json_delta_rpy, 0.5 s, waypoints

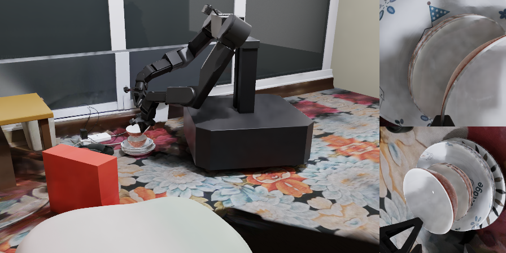R 582 -207 240, 26 53 -80, -34 -73 -59, 28. L 557 -45 137, 24 -31 -92, 56 -73 39, 2. Base. Camera 575 1968 890, -13 -93 -34, -99 14 0

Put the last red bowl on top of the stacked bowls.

{"right": {"position": {"x": 0.0, "y": 0.2, "z": 0.0}}, "left": {"position": {"x": 1.1, "y": 15.7, "z": -11.1}, "rotation": {"roll": 3.6, "pitch": -0.1, "yaw": 1.2}, "grip": 0.00}}
